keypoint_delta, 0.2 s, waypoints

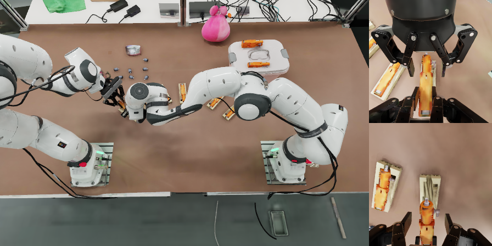R -308 973 476, -38 90 22, -54 -2 -84, 60. L -346 955 504, 39 89 -25, -55 1 -84, 24. Camera 1052, 0 93 38, 100 0 0

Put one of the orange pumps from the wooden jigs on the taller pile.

R499495500493495505499499513 L501500501513499521487500481
